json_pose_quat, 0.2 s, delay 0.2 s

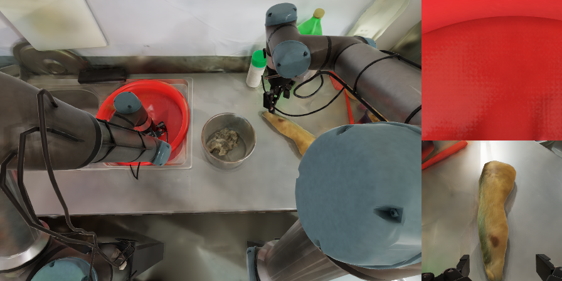R 516 -270 300, -24 -25 -94, -72 69 0, 84. L 480 217 67, -1 -7 -100, -50 86 -6, 70. Camera 108 -2 938, 39 -3 -92, -2 -100 2
{"right": {"position": [0.516, -0.270, 0.300], "rotation": [0.164, 0.385, -0.906, 0.068], "gripper": 0.084}, "left": {"position": [0.480, 0.217, 0.067], "rotation": [0.012, 0.258, -0.965, 0.036], "gripper": 0.070}}

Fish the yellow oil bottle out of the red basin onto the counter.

{"left": {"position": [0.481, 0.217, 0.073], "gripper": 0.034}}
